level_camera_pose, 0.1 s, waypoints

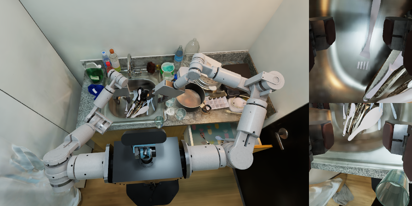R -9 1055 578, -46 87 16, 88 47 -5, 81. L -285 1325 697, -1 100 5, 99 0 11, 82. Camera 1571, 0 89 46, 100 0 0
R498764394454587516588547495081 L429831424499600505599500511082

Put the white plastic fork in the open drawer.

R498763394454587516588547496080 L430832425500600505599500510043
